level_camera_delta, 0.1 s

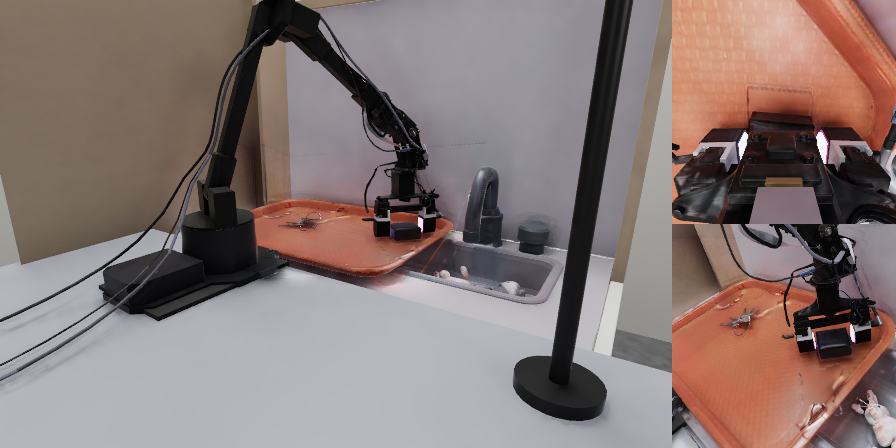R 122 233 750, 3 100 -2, 98 -2 18, 53. Camera 257, 0 29 96, 100 1 0

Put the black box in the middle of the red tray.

R500500500500500500484
